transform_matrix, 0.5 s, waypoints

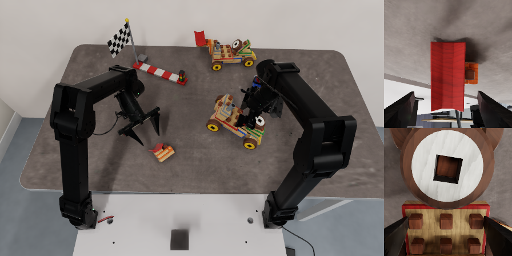R 327 -211 146, 7 37 -93, -94 33 6, 77. L 272 115 82, -52 -42 -74, 64 -77 -1, 64. Camera -142 -32 836, 52 -1 -86, 0 -100 1
right matrix: -0.329 -0.942 0.069 0.327 -0.867 0.330 0.373 -0.211 -0.374 0.063 -0.925 0.146; gripper: 0.077
left matrix: 0.567 0.640 -0.519 0.272 0.480 -0.769 -0.422 0.115 -0.669 -0.009 -0.743 0.082; gripper: 0.064

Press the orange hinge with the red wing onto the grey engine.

right matrix: -0.364 -0.931 0.028 0.316 -0.859 0.347 0.375 -0.212 -0.359 0.113 -0.927 0.142; gripper: 0.036
left matrix: 0.574 0.641 -0.510 0.273 0.481 -0.767 -0.424 0.113 -0.663 -0.002 -0.748 0.079; gripper: 0.065
